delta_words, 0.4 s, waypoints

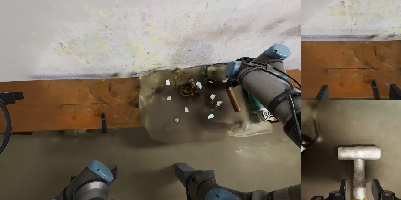R 532 704 341, 0 100 -1, 99 0 15, 40. L -398 313 119, -2 87 50, 100 0 5, 87. Camera 736, 1 95 33, 100 -1 0

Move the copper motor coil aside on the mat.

R up 25 away 1 tipaway 0 open 1 L open 1
